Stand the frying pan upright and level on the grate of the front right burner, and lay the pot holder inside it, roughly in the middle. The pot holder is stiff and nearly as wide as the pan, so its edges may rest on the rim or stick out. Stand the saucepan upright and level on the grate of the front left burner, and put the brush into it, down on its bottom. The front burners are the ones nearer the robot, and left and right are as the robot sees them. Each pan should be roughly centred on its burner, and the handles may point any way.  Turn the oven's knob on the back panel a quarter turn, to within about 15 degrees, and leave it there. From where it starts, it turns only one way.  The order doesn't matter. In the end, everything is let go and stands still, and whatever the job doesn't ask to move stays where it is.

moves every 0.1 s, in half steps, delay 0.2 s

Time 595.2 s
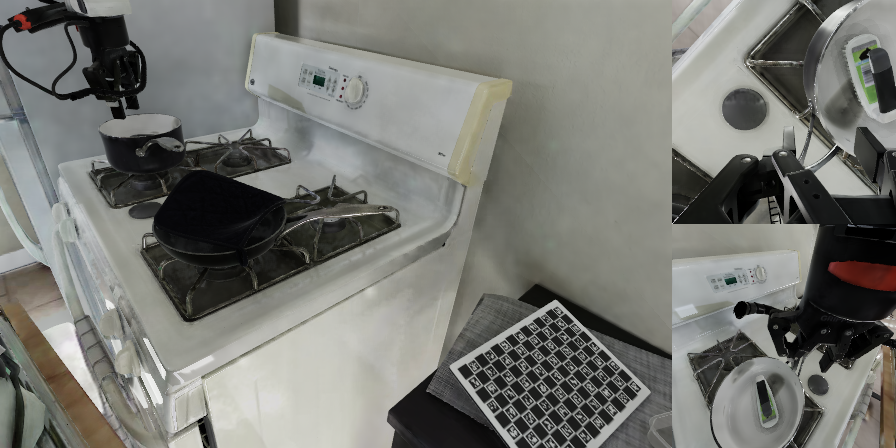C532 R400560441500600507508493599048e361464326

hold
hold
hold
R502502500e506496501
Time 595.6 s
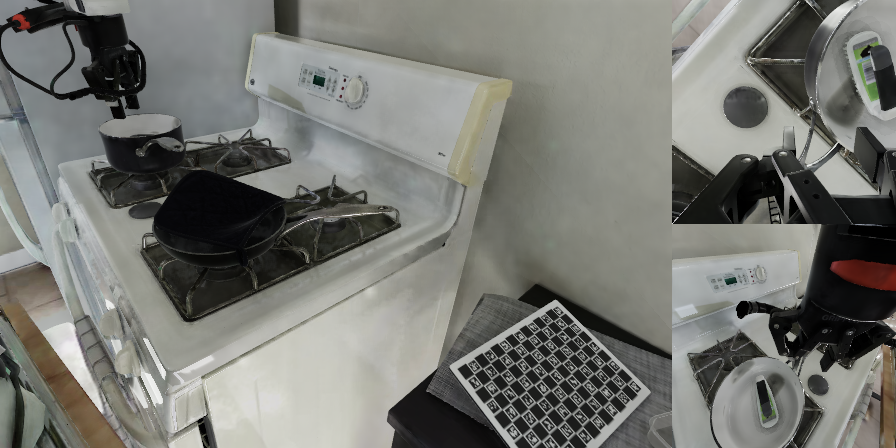C532 R400560441501600507509493599048e360464326

R506500501498500500500e508496503
R516500499498500496500e512494505
R526498498497500494500e516492505
R538498497495500490500e523488506
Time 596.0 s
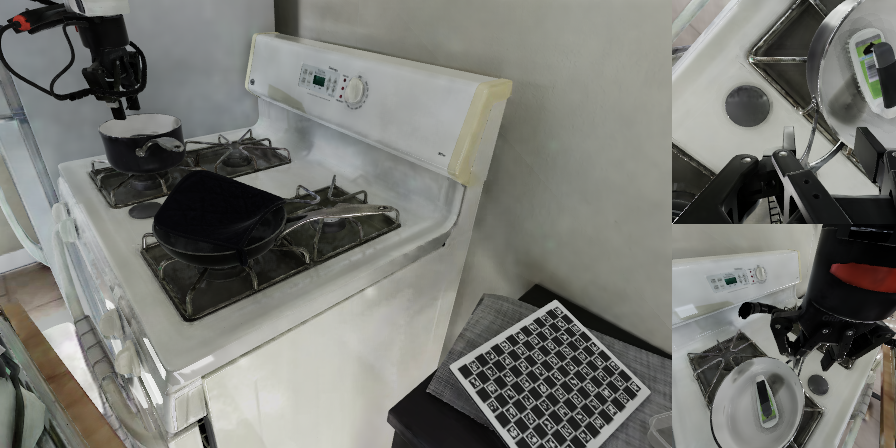C532 R401560440502600506509493599048e361464326

R548496496495500488500e529486509
R556496497495500486500e537482511
R564496500495500486500e543480512
R572496502495500484500e550478516
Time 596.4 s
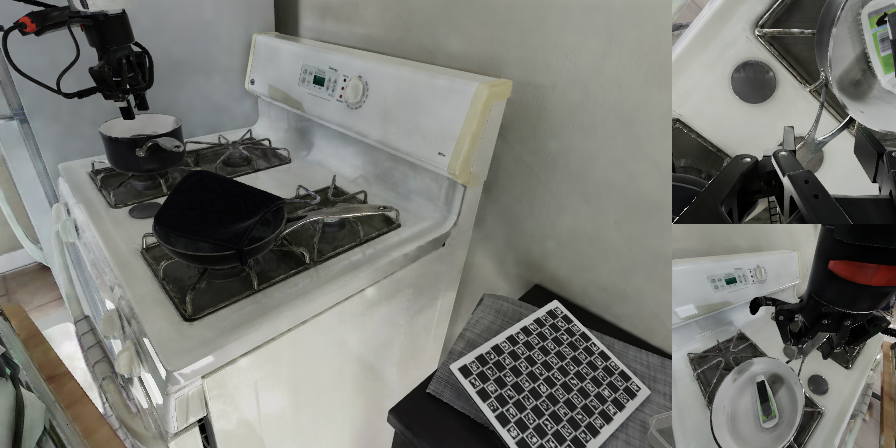C532 R407559438510599503509496599048e361464326

R581494505496500482500e556476517
R589490510496498480500e560476517
R594488514498496478500e566476518
R598486517498496476500e568476518
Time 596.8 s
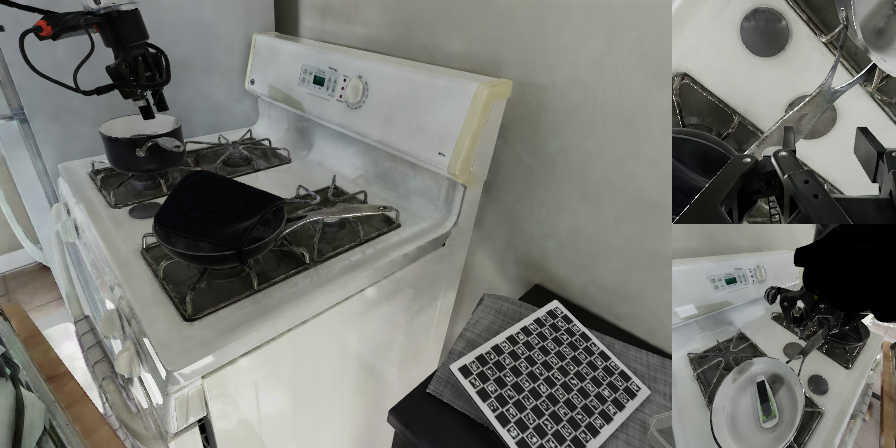C532 R419558435522597497510500599048e365462327

R600482521500494474500e572476518
R603480525500494474500e576478517
R605478529502492474500e578478517
R607478533504490474500e582480517
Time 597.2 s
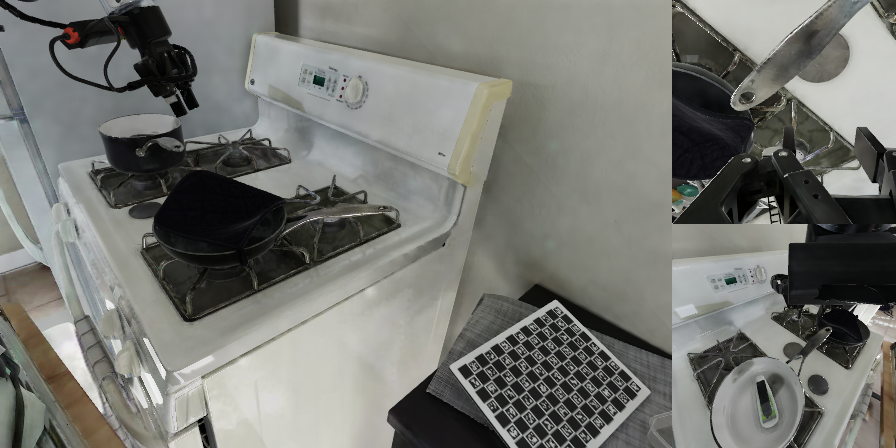C532 R436555433539592493510503599048e372460328

R608478535503488472500e584482517
R606478539505486471500e586484514
R604478543506484473500e586486514
R601480547508482473500e588488514
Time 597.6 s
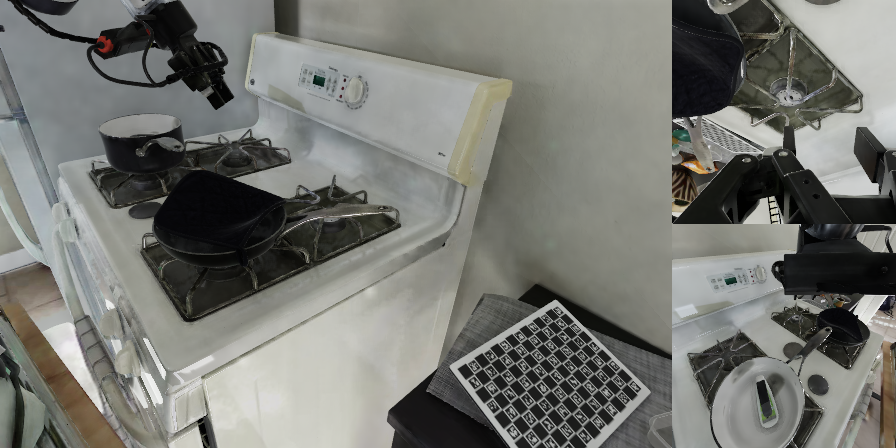C532 R453550433557582493507504600048e380457330

R599480551508480475500e587490512
R593484554508478475500e589492512
R589486556508476477500e589494510
R584488559510474479500e589496508
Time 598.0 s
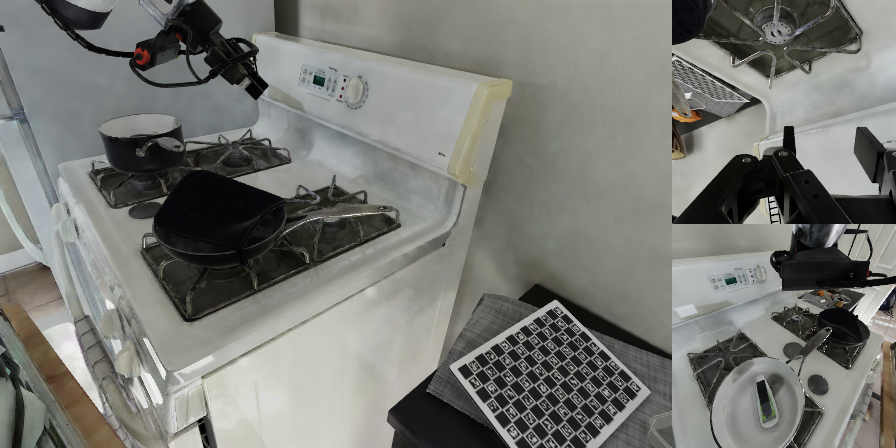C532 R470545436572569498501503600048e389456331

R576492562510472481500e589500506
R570494562510470481500e587502504
R564498563511468483500e587504502
R558502561511468485500e585506502
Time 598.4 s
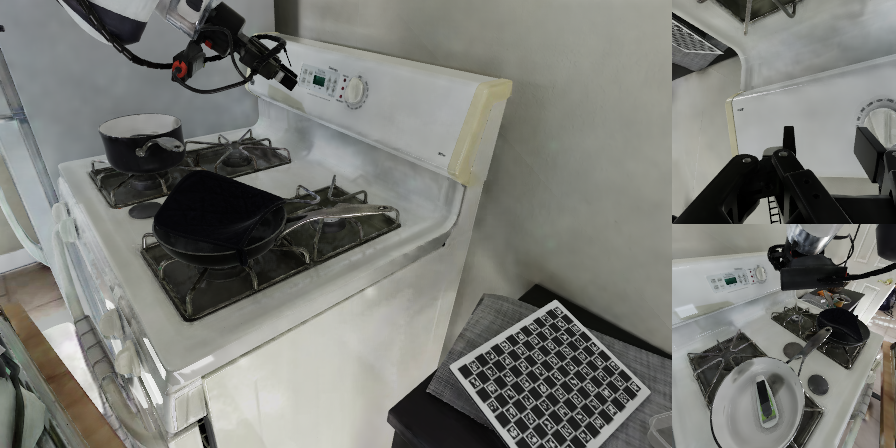C532 R484541441583556507490502599048e399455332

R548508560511466489500e582508501
R540512561509466489500e580510501
R533514557509466491500e576512499
R529516556509466493500e574514499
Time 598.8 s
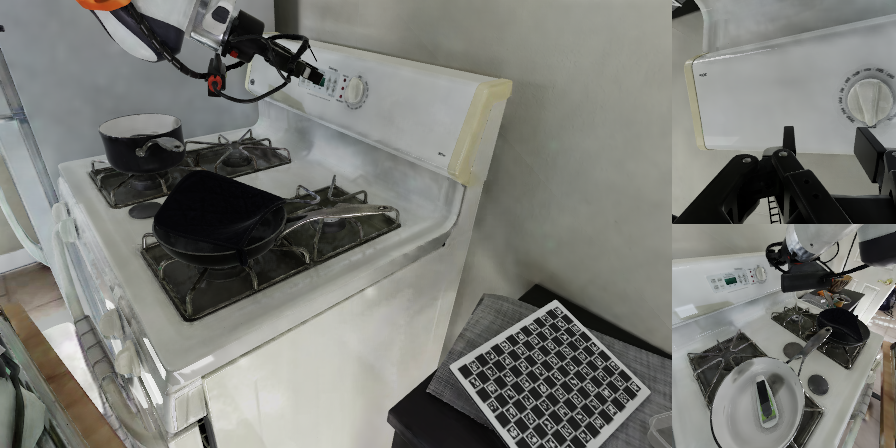C532 R494539447587543521476501597048e408456333

R527520552508468495500e572514498
R524522546508468497500e570516498
R518524545506468497500e568516496
R514526541506470499500e564516494
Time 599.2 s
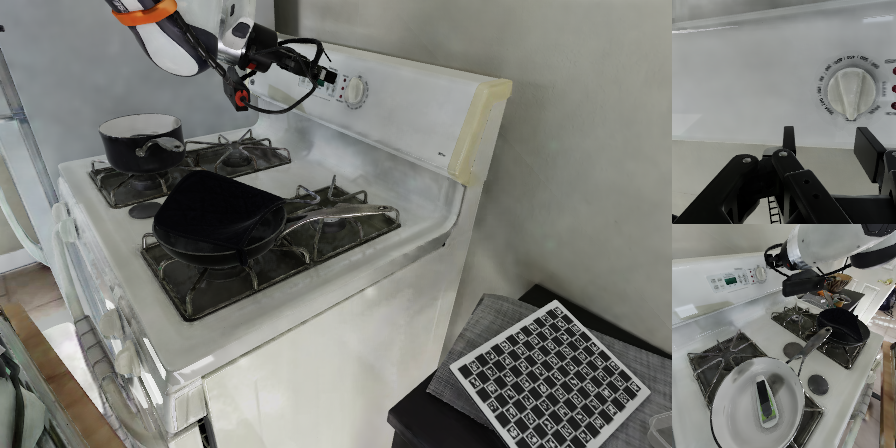C532 R499540452587534536462501592048e417457333

R511526535504472500500e560516495
R509526531504472502500e556516495
R507524530504474504500e550516494
R504524526502476504500e546516494
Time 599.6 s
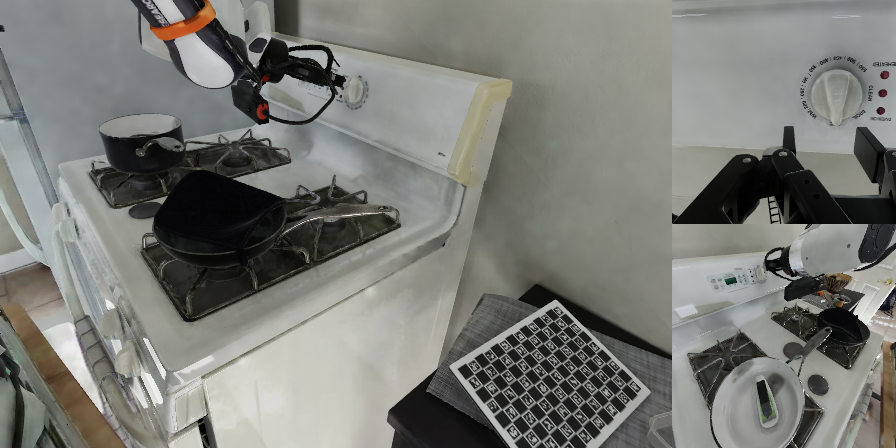C532 R502542456583529547451501587048e423458332

R504522522502480504500e542514494
R502520518500482504500e538514495
R499518516501484506500e532512495
R499516514501488506500e526510496
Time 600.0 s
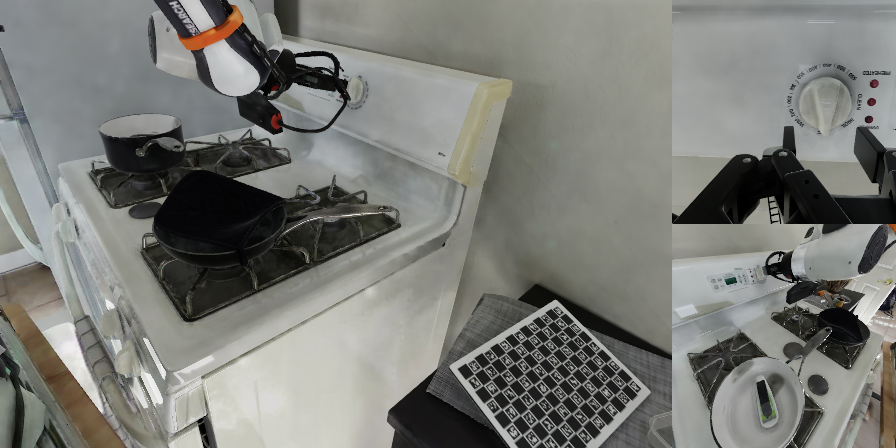C532 R503545459578526557441502581048e429460332

R499512510501490506500e522508496
R499510508501492506500e516506497
R499508506501494508500
R501506506499496508500
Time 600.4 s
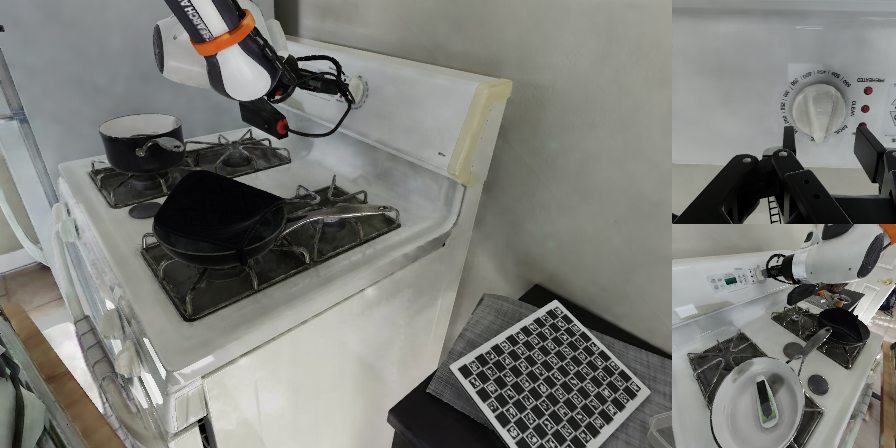C532 R503547460576525560438502578048e431461332

R499506506499496508500
R499504506499496506500
R500504504499496506500
R502504502
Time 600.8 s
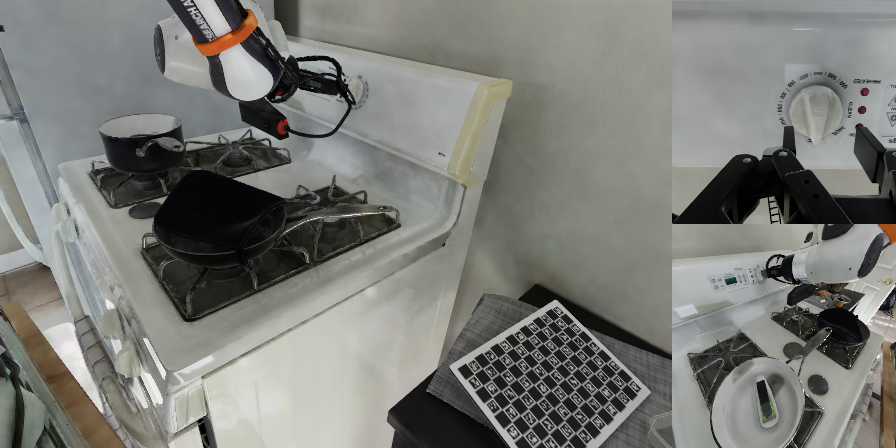C532 R502547461575526561437501577048e432461332

hold
hold
hold
R496500502
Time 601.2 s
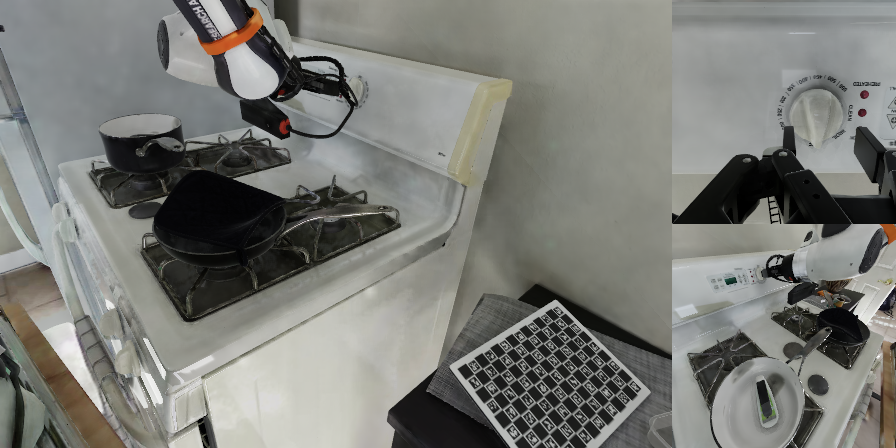C532 R503547461574528562436499577048e432462331

R496498502
hold
hold
hold
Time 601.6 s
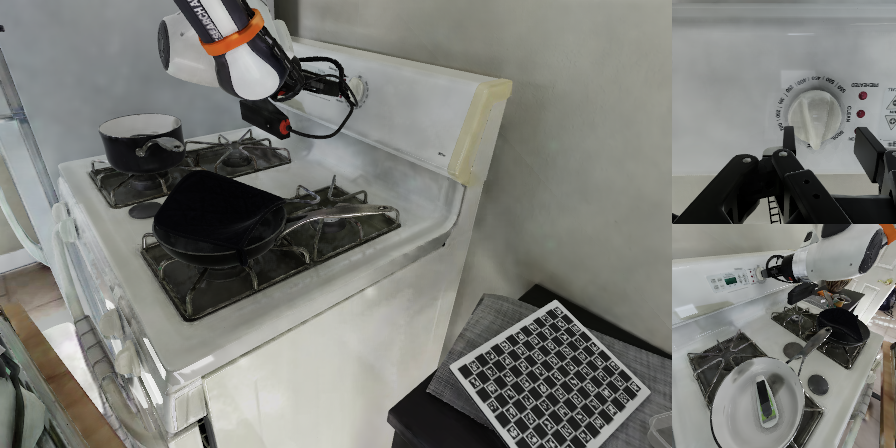C532 R503548461573528562436499576048e433462331

hold
hold
R510502505
R519506510
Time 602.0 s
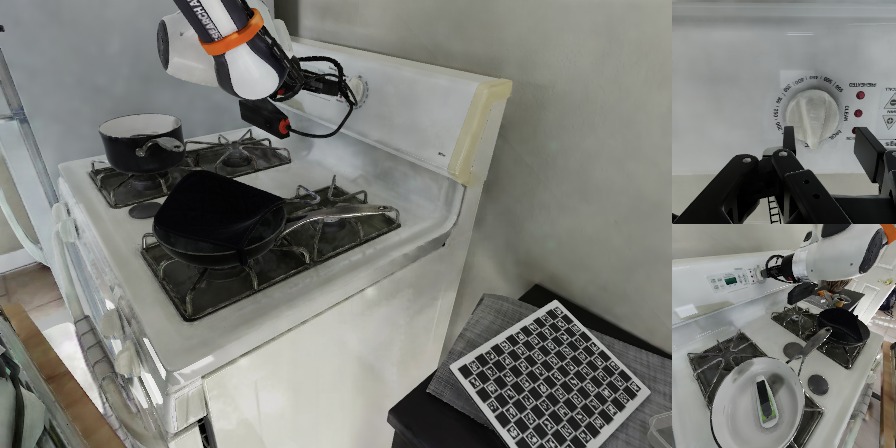C532 R502547461573528562435500576048e433462331

R524508516
R526512518
R526514518
R519514514
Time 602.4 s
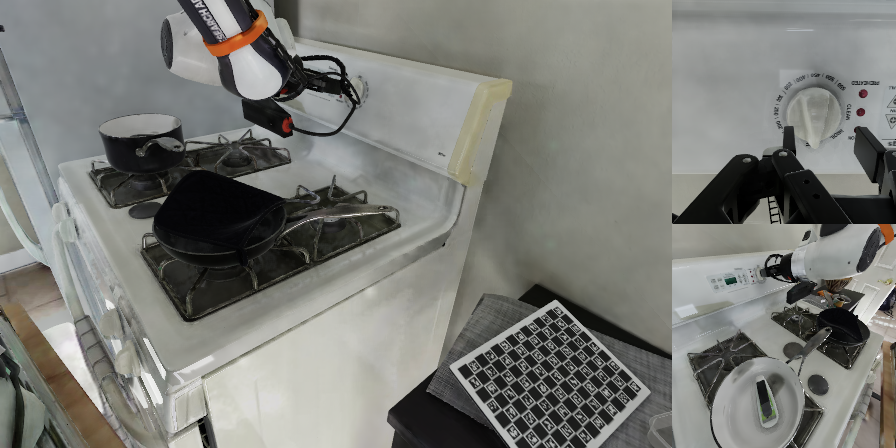C532 R504547462573528562435500576048e435463331

R518514517
R516512517
R516510519
R516510519
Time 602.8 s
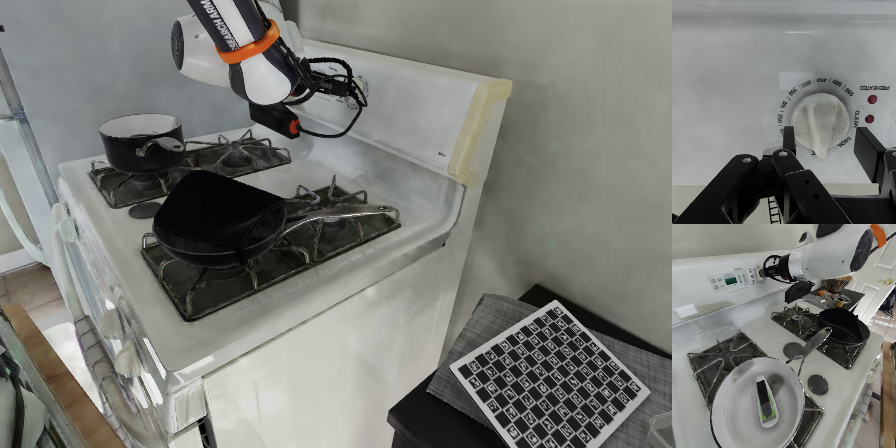C532 R507548464573529562435500576048e439465331

R513508515
R509508511
R507506507
R505504506
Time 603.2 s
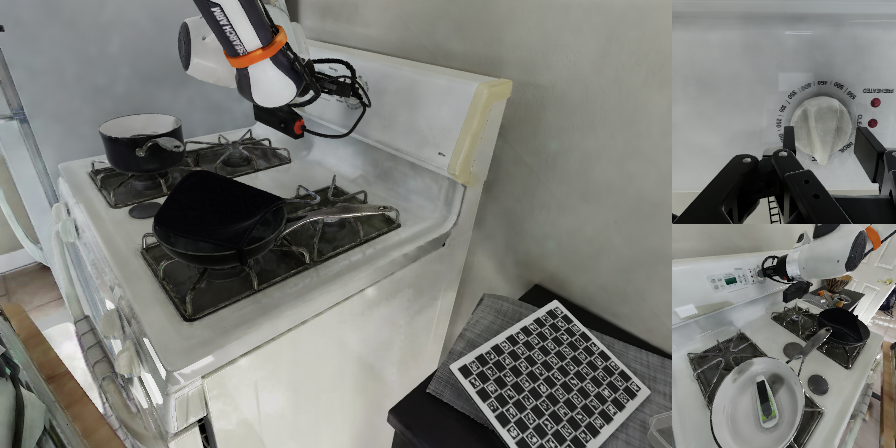C532 R508549465572529563435499576048e441466332

R503504506502504496460
R502504504502504496460
R500504504502504496460
R500502502502502498464
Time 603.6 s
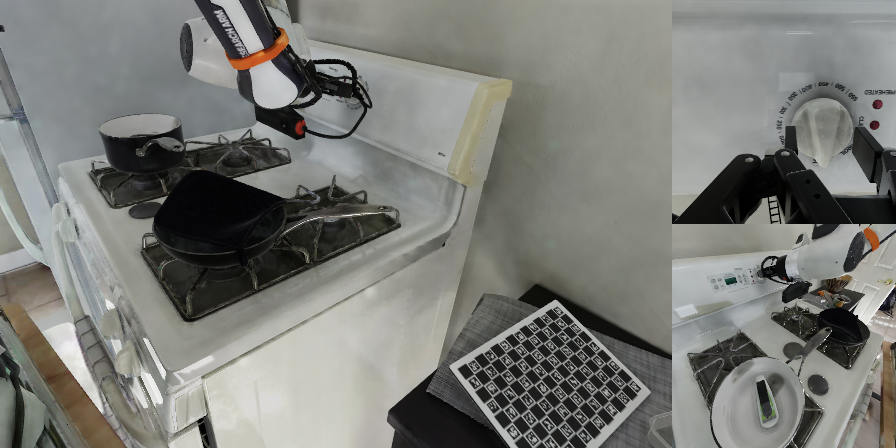C532 R509549466573529562435500576041e442467332

R502502500502502500474
R500500500500500502483
R500500500500500502484
R500500500500500502484
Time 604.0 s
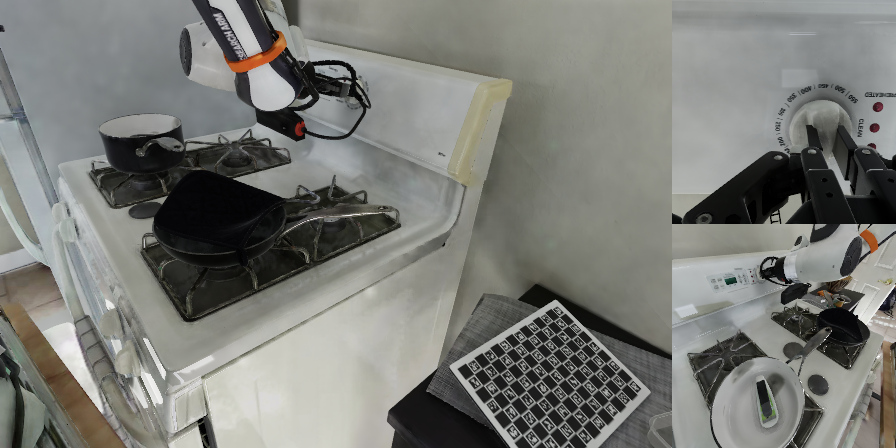C532 R509550466574527562436501577017e442467333

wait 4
R500500500474490478490
R500500500448480456490
R500500500418470431490
R500500500400462417490
R500500500388458410490
R500502500383456408490
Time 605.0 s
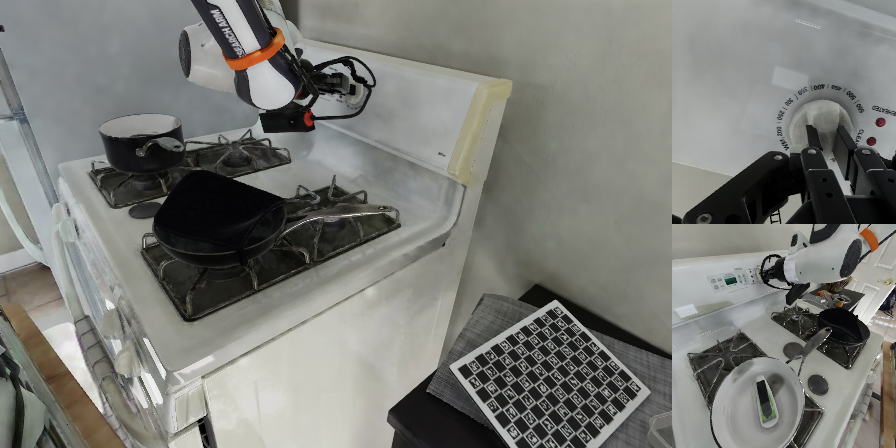C532 R509550466575526561433535566017e440466335

R500502500386458410490
R500502500390460415490
R498502500416468435490
R498502500440476455490
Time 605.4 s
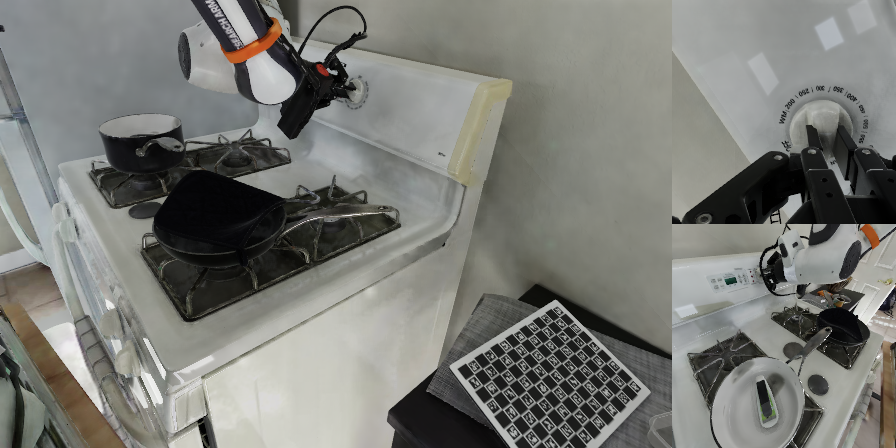C532 R509550466575526561456588517017e435465338

R498502500464484477490
R498502500479490490490
R498504500490494499524
R498504500494496503524
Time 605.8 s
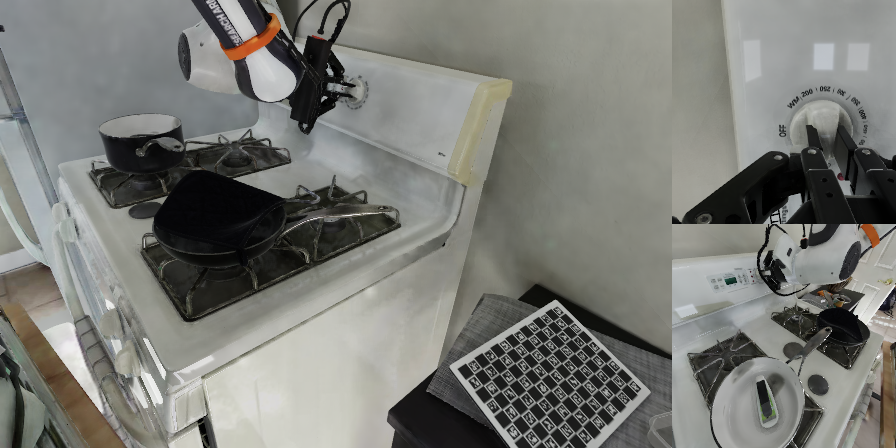C532 R509550466575525561480597485017e433464339

R498504500496496502524
R498504498496496504516
R498502498496498504507
hold
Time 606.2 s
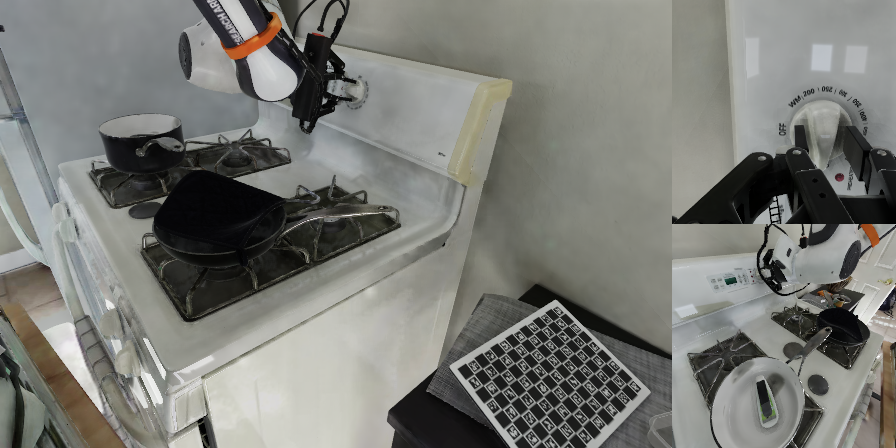C532 R509550466575526561481597482037e433464339

hold
hold
R500500496
R500500496
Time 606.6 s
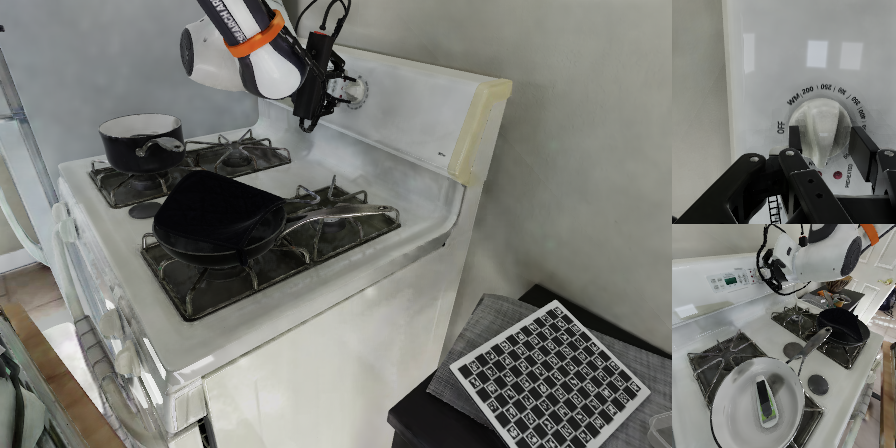C532 R509550467573528562480596481041e434465339

R500500496
R500500496
R500500496
hold
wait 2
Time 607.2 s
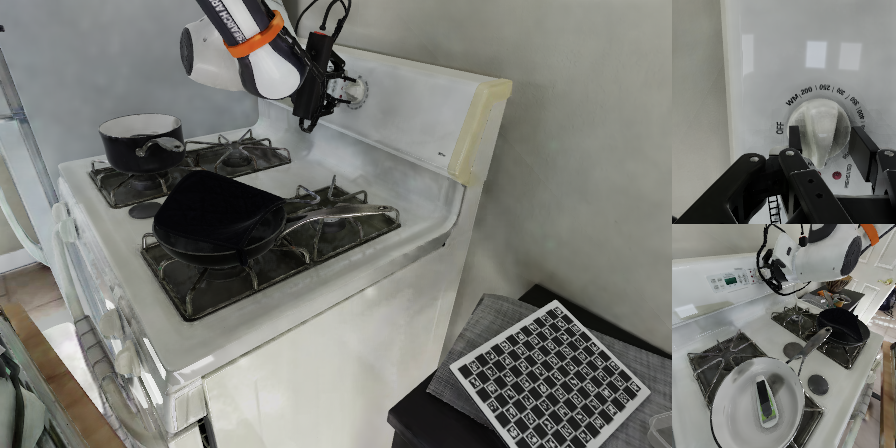C532 R509550467574528562480596481041e434465339

R485494485
R474490476
R465486469
R469486471
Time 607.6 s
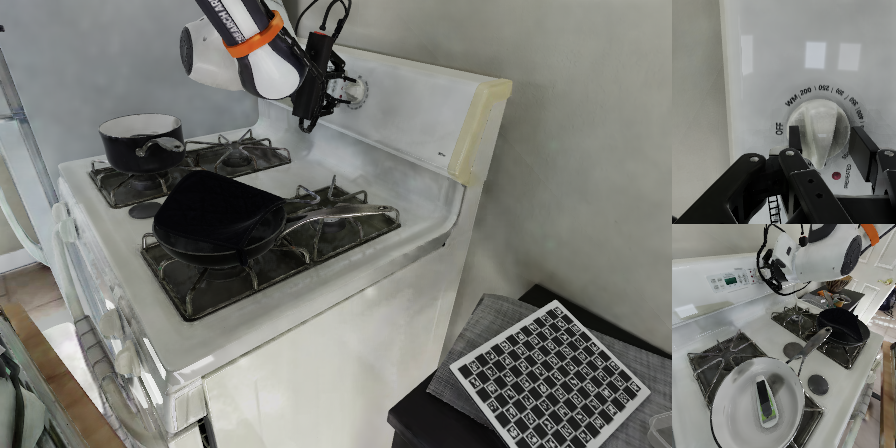C532 R509550466574528561479596481041e433464339

R471486468
R473488468
R473490470
R475490472
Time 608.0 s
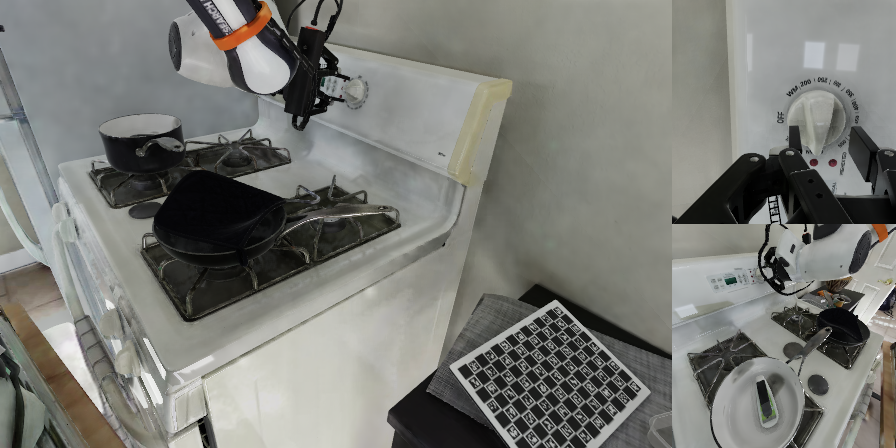C532 R505549464573529561480596479041e429462337

R476490474
R478490474
R478490474
R482492478
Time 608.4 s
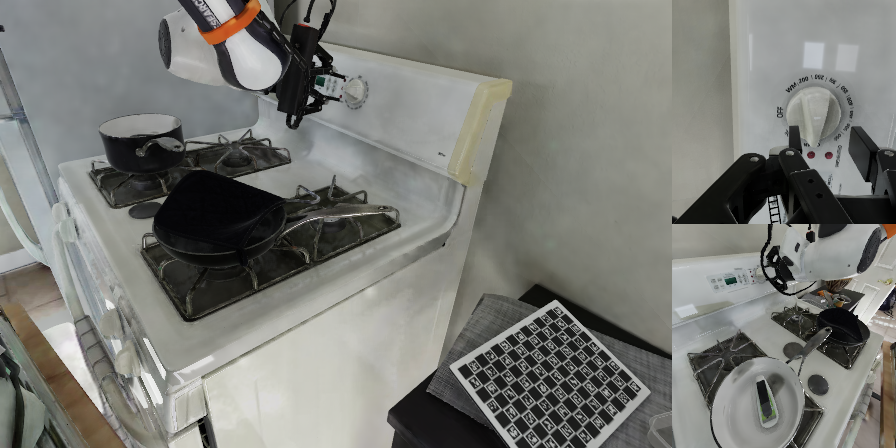C532 R502548462574529561480596479041e426460336

R486494481
R489496485
R491498489
R493498491
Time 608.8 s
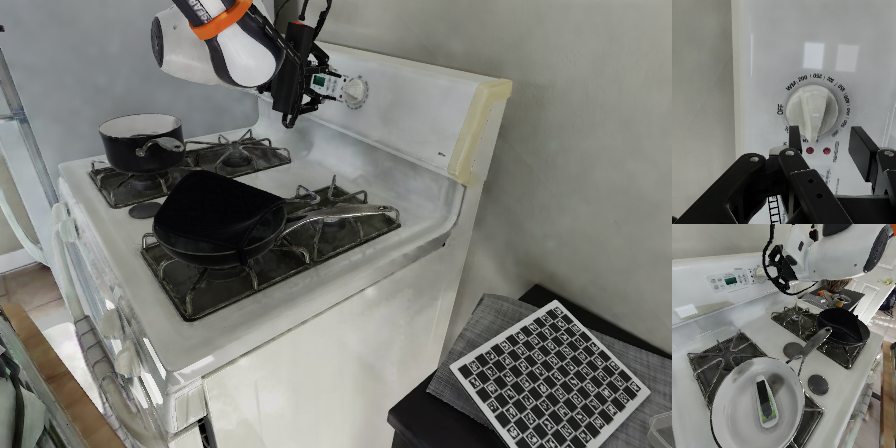C532 R501547460574529561480596479041e423459335

R495496494
R498496498
hold
R502498504
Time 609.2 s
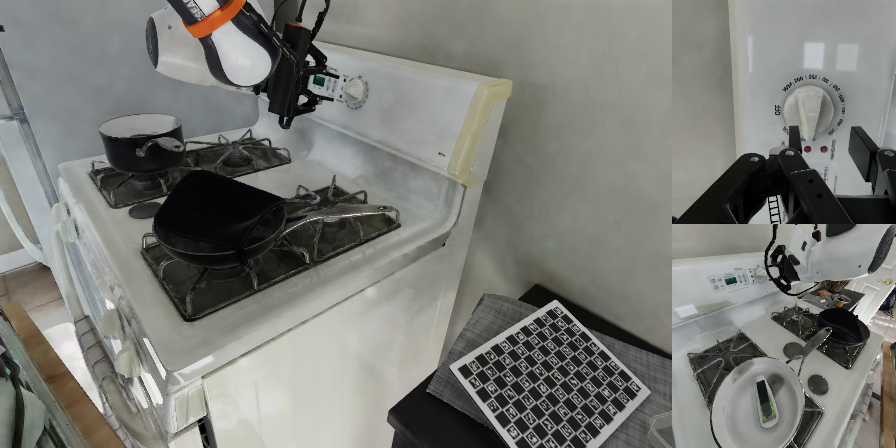C532 R500547458574529561479596480041e422459335

R502500504
R502500504
R502500504
R502500504
R502500504
R502500504
R502500504
R502500504
R502500504
R502500504
R502500504
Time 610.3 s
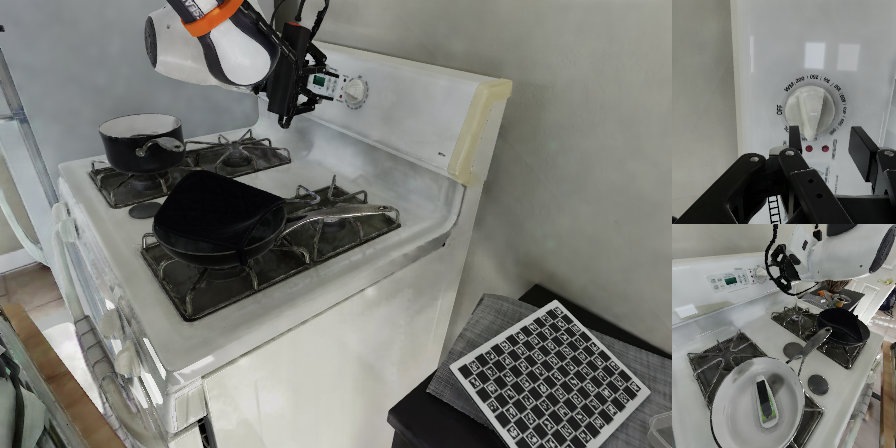C532 R500547458574528561479596481041e421458334

R502500504
R502500504
R502502504
R500502504
R500502504
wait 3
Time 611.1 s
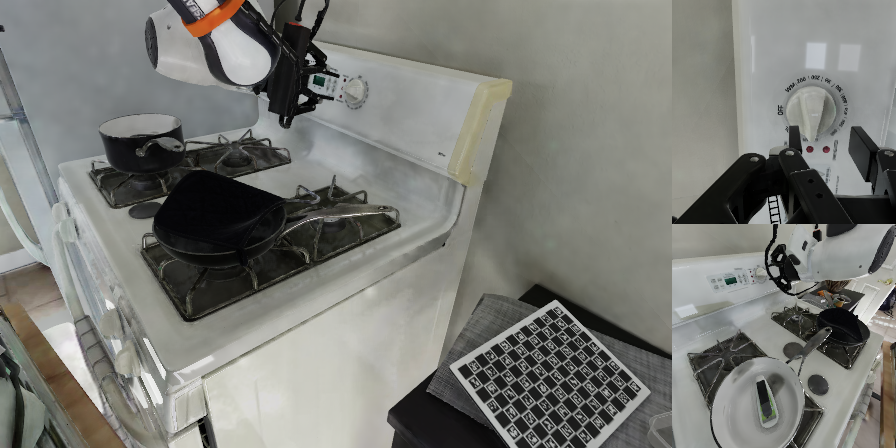C532 R500547458574528561480596481041e421458335

hold
hold
hold
hold
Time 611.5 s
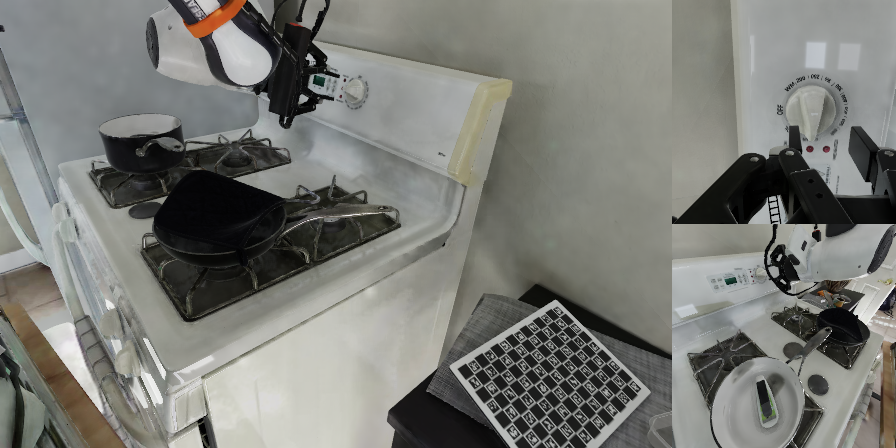C532 R500547459574528561479596481041e422459335

hold
hold
hold
hold
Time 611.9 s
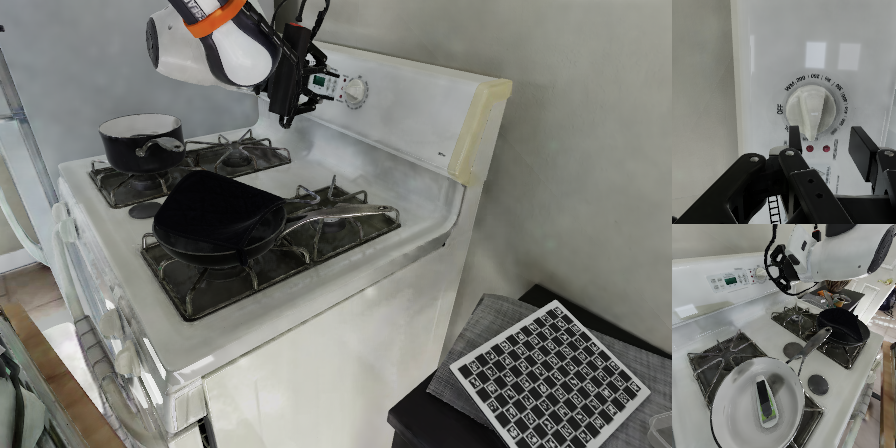C532 R500547459574528561479596481041e422459335

hold
hold
hold
hold
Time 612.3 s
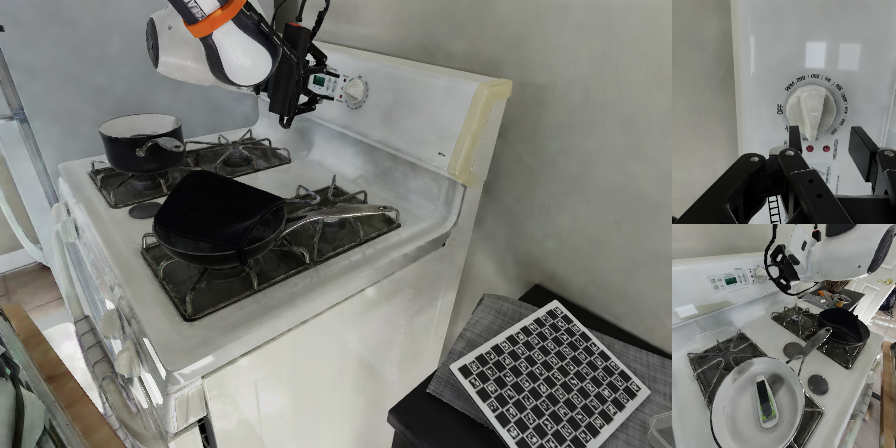C532 R500547459574528561479596481041e422459335

hold
hold
hold
hold
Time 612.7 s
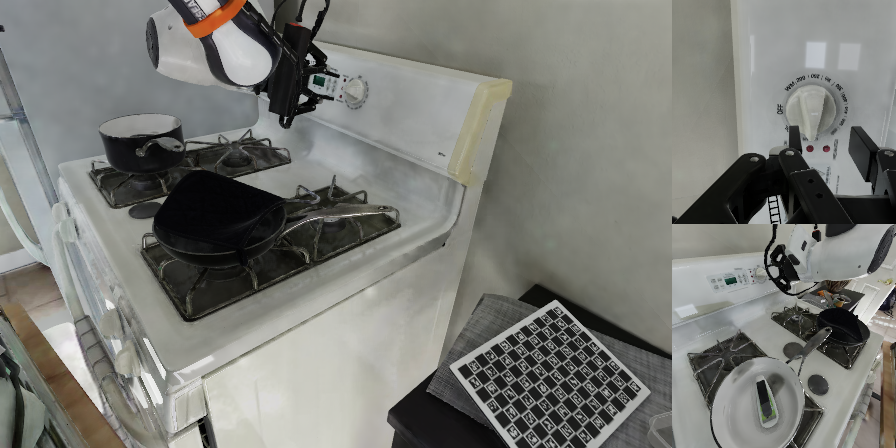C532 R500547459574528561479596481041e422459335

done
